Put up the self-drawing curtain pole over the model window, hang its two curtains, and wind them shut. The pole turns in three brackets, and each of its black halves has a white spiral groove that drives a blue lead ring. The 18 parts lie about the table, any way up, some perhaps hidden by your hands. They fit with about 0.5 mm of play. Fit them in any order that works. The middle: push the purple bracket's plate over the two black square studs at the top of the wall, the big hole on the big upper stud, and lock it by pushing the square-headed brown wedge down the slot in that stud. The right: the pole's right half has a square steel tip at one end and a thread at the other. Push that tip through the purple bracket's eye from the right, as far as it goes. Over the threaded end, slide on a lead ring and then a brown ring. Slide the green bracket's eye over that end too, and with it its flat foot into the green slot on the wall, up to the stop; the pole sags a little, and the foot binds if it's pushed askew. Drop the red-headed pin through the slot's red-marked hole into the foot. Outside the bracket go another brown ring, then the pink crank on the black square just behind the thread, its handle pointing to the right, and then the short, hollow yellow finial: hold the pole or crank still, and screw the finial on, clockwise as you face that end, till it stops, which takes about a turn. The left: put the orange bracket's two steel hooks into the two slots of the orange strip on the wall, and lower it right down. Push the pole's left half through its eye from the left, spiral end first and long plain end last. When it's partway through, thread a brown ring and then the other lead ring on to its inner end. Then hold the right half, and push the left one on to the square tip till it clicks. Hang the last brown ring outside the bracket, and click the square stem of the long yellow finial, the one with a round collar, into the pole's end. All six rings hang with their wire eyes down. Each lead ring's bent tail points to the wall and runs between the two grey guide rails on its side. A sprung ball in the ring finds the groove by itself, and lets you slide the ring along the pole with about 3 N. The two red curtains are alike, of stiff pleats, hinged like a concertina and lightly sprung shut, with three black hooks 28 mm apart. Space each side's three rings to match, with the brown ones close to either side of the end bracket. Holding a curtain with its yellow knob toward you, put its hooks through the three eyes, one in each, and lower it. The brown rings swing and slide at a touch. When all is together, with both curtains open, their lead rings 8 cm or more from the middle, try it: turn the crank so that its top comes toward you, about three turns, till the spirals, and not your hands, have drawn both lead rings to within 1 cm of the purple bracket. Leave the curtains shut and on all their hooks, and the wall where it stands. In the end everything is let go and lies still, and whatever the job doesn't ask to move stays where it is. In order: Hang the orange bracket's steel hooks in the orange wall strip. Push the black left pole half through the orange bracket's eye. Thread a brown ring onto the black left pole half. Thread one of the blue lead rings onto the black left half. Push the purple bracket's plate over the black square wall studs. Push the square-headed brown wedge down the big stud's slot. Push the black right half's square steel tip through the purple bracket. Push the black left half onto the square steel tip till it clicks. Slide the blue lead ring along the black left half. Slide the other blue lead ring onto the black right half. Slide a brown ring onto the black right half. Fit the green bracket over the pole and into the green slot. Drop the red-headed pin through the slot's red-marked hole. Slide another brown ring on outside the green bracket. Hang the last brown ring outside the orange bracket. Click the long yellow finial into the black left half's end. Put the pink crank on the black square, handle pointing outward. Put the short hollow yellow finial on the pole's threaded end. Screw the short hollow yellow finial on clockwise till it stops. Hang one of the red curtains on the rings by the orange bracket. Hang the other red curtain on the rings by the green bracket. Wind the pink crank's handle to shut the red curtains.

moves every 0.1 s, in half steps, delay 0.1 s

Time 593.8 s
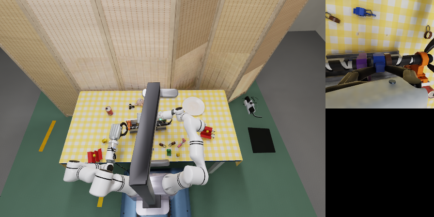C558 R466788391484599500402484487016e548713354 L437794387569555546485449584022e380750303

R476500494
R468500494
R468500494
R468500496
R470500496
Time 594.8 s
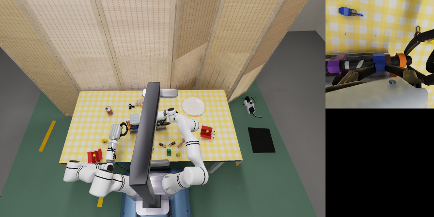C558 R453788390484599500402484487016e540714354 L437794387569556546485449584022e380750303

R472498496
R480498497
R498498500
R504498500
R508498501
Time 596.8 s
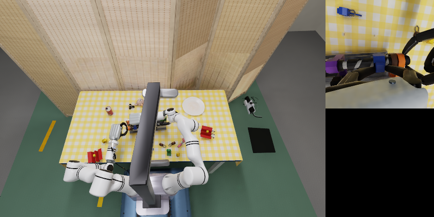C558 R453788389483599499402483487020e540714354 L438794387570555546485449585025e380750303

R500500504500500500505 L492502501498498500505
R500500504 L490502501
L494500502
hold
hold
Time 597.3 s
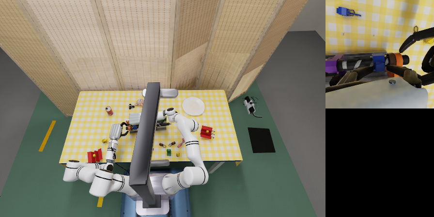C558 R452788389483599499402483487025e540713354 L438794387570555545485449585030e379748303

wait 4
R508462499504500500500 L473480482500500504500
R514424497508498501500 L444458464500502506500
R517440487520496503495 L428468461497506518500
R518484471530492506495 L428490463494510532500
R514508469514494503500 L455500477494508524500
R514512469512498503500 L455504479495506518500
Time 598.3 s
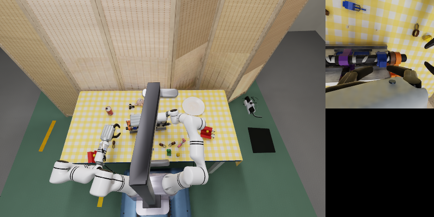C558 R456780385481597513404484479025e549705353 L425788379564565541496450587030e372733298

R523522463524496504500 L446508472495508520500
R528532448518496503500 L430512471494508524500
R525532452516498503500 L432514469494508524500
R527538452518498501500 L432516469494508524500
R528544448516498501500 L432516469495508522500
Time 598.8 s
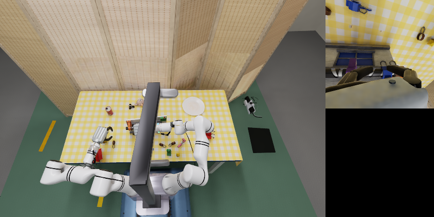C558 R462787375477592533405487471025e561710352 L411790373555577533510455589030e371721295

R516528465506500500500 L457510481497504516500
R516528469506500500500 L461510483497504516500
R522538465518498501500 L453512477495508520500
R529554450516498499500 L438516474494508524500
R516530469 L461510483497506514500
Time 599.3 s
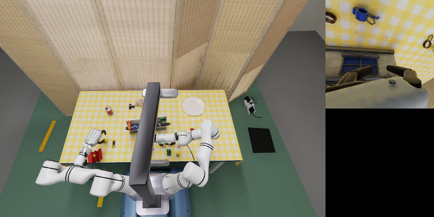C558 R469797366476585546406491467025e572722349 L398793368544586527522461589030e371714293

R516532473506502498500 L477506488497506516500
R524544470516500497500 L481506489495508520500
R529560456514500497500 L477506488493508522500
R516534473508500499500 L484504493495506514500
R518538477508500499500 L494502496
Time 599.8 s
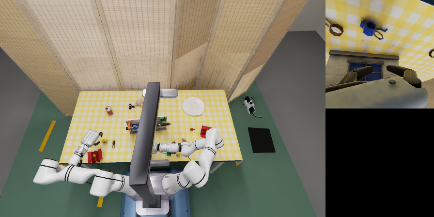C558 R474807358478579557406497467025e580737342 L392794365532592521532468589030e371710294

R523548480520500497500 L498504498
R532566470520502493500e526568446 L498504498
R517538481510502497500
R515540491510500497500
R518544499520500495500
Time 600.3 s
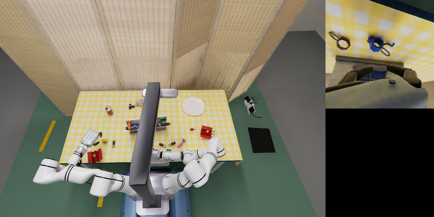C558 R480818353480571568406504467025e585749333 L391794365531593521533469589030e371709294

R520552493519502491500e505544460
R510532495512502497500
R506526504510500497500
R505522512510500497500
R503520512508502497500
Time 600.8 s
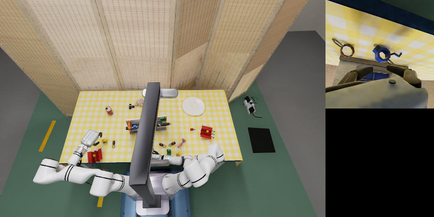C558 R483828353483562577406513469025e584756327 L391794364531593521534469589030e371709294

R501514510508502497500
R501512510506500498500
R501514508506500498500
R501512508506500496500
R500512506504500498500
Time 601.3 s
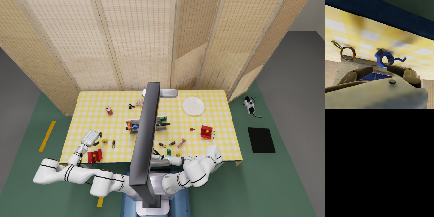C558 R484832356485557581406517471025e583759326 L391794364531593521534469589030e371709294

R501510508504500498500
R500504504
hold
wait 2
R497506510
R495512516
